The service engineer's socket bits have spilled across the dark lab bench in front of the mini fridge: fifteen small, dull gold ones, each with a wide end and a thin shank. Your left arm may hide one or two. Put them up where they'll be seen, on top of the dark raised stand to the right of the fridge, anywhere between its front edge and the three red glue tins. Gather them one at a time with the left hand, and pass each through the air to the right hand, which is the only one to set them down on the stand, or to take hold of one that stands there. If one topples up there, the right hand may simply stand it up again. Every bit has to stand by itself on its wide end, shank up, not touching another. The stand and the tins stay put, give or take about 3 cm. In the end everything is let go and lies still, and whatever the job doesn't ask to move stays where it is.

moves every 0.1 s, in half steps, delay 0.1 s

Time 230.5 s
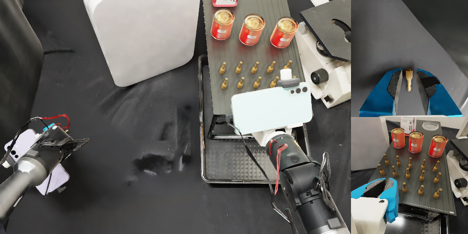C566 R542669343489556582599499514006 L412717332463586535445449567022

R500502500498500499510 L498508503500500500487
L500504503500500500494
hold
R500496500
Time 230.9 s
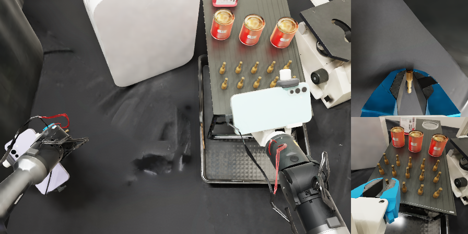C566 R542670343490557582599499514018 L412718332463586535445450567011

hold
R502482484 L505480494
R505468466 L510460490
R507474458495498506500 L528442486505504486490
R506480455492494514500 L543428482510506473490
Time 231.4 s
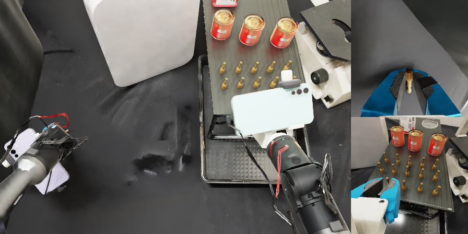C566 R543668340490558581599498514018 L412716332464586535445450567011

R494482461494490518509 L563430479512508467490
R482478467497486520509 L571436475511506468490
R478476476500486517500 L563450479508504476490
R475478474500486517500 L562456476505504479490
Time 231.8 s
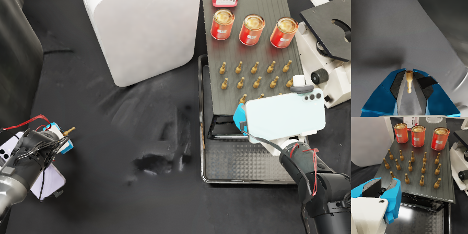C566 R542667335481561577598508518026 L421706329479589541439455566011

R471484469498486516500 L569456477505506479490
R466486465497486518500 L578450478507506478490
R462486464499486519500 L581450478507506478490
R459490465497486520500 L581452478505504479490
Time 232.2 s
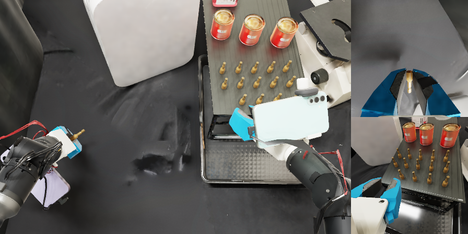C566 R538666331470560574595517524026 L430701325489589543436460566011

R459494465496488519500 L581454478505504479490
R458500466494488518500 L581454478505502479490
R458504466494488518500 L581454478505502479490
R458504466495488516500 L581454478505502479490
